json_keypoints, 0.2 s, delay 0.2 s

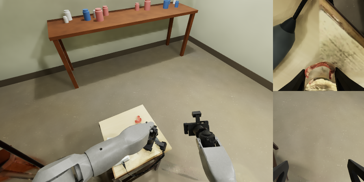R 589 -286 116, 78 -9 -62, 2 -99 16, 89. L 492 -7 15, 1 0 -100, -92 40 -1, 45. Base. Camera 159 58 859, 69 1 -72, 1 -100 0
{"right": {"points": [495.2, -275.2, 190.0, 588.2, -232.0, 107.1, 589.9, -339.6, 124.7]}, "left": {"points": [491.3, -6.7, 134.9, 462.2, 6.3, 14.7, 522.2, -19.7, 15.2]}, "base": [0.0, 0.0, 0.000]}

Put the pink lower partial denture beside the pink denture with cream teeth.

{"right": {"points": [495.2, -275.4, 190.0, 588.2, -232.2, 107.2, 589.9, -339.8, 124.7]}, "left": {"points": [483.9, -15.5, 144.5, 460.0, -6.1, 24.5, 507.0, -26.4, 24.5]}, "base": [-0.1, 0.0, 0.000]}
